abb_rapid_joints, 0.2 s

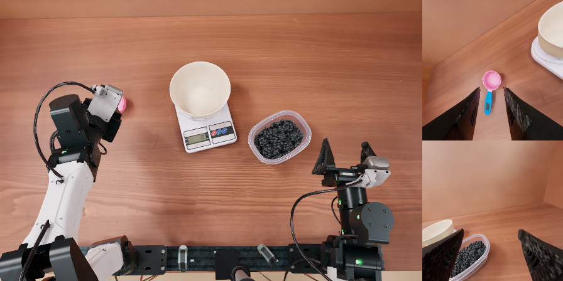R joints -5 1 1 -2 -5 11, 242 -263 207, 100 -3 -3, -3 -98 -18, 92. L joints 12 76 39 -3 11 38, 369 299 154, 77 -3 -63, -33 -87 -37, 42. Camera 28 24 902, 31 2 -95, -1 -100 -2
T_ROB_R: MoveAbsJ [-5.0,1.4,1.1,-1.7,-4.6,10.6], vmax, fine, tool0;
T_ROB_R: g_MoveTo 91.6;
T_ROB_L: MoveAbsJ [11.8,76.3,39.3,-3.4,11.1,37.6], vmax, fine, tool0;
T_ROB_L: g_MoveTo 41.7;

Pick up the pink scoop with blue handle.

T_ROB_L: MoveAbsJ [13.0,91.7,58.4,-17.2,11.2,60.1], vmax, fine, tool0;
T_ROB_L: g_MoveTo 41.2;
